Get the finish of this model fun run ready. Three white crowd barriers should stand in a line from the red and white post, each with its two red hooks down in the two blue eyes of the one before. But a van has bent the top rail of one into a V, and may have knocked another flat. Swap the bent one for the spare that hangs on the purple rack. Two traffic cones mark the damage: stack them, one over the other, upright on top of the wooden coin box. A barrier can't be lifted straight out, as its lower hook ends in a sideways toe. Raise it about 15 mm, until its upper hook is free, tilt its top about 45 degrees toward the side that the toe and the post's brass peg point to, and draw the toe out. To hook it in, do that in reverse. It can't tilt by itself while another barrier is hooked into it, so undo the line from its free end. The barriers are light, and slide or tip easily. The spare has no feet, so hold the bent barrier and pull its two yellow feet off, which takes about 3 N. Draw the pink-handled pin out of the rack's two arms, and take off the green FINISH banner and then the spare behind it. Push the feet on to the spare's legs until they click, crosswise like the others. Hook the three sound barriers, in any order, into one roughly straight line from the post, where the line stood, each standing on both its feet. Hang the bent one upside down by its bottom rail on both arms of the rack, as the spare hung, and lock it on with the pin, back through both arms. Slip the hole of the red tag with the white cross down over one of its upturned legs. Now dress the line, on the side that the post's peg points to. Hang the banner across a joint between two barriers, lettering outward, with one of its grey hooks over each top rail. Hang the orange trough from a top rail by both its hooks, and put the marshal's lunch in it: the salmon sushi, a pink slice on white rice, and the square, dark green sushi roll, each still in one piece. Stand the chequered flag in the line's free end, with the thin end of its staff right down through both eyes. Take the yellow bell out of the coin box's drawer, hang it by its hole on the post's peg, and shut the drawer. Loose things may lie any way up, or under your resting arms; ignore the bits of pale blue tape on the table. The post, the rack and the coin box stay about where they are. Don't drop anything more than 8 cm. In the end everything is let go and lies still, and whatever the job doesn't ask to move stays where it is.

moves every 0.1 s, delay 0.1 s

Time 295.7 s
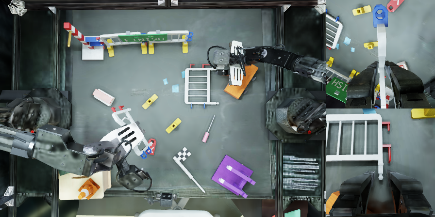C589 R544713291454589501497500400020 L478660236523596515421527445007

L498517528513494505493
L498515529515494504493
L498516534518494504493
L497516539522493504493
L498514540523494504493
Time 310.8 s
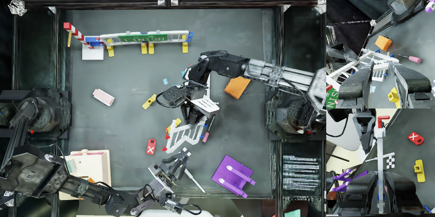C589 R515677231486557419557438446008 L516673214578511562539570440021

R521507471515488491493 L507498468479503491500
R521507475517488493493 L506497467479503491500
R520509477518489494493 L506497467479503491500
R519509478518489495493 L506497466479502491500
R519511479519489496493 L505496466479502492500
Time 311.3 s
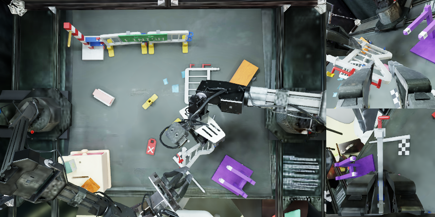C589 R526680218509575435560444443008 L518673202581517556545542421021

R517512481519490497493 L505495465479503492500
R519515482520490498493 L504494465479503493500
R521518484520490497493 L503494464479503493500
R520517486520490500493 L503492466480502493500
R518517487519490502493 L502493468481502494500
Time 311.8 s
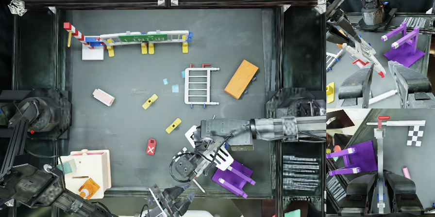C589 R534685210520590462567459439008 L519672189585524547546510412021

R515514488519490505493 L502495478488502496500
R513512488519490506493 L502497488494501498500
R510510488517490508493 L502499496
R508508490515491509493 L502500500500500500500
R506507493511493507493 L502501501
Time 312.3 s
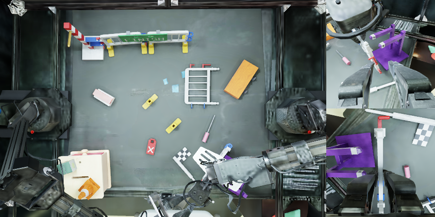C589 R540688203514598490579482442008 L519672183586527543545496411021

R504506496509495506493
R503506497507496505493
R502505496507496505493
R502505496507496505493
R502505498505497503493
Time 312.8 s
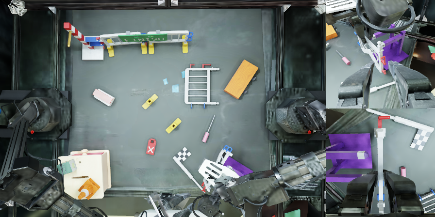C589 R540688200505600502585497447008 L519672183586527543545496411021

R502505501503499501493
R501506503
R499505503
R496505503
R497505502
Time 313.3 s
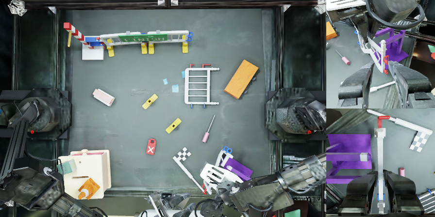C589 R541688199502600504586500449008 L519672183586527543545496411021

R497505502
R497505502
R496505502
R496505502
R496505502
R497505502
R497505502
R497503502
R497503501
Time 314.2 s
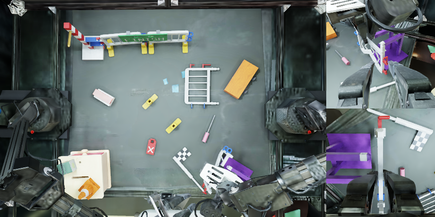C589 R540688199503600504586500449008 L519672183587527542545496411021

R498504502
R498503501
R497503502
R497503502
R498504502
R498503501
R497503502
R497503502
R498504502
R498504502
R498504502
R498504502
R498504502
R498503501
R498502501
R499502501
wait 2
R510500498500501502493
R520499494
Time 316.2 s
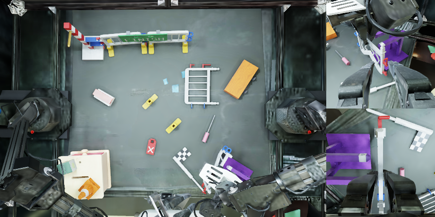C589 R540689199503600505586500449008 L519672183587527543545496411021

R527499490
R530501487
R528501487
R527502488
R519502493
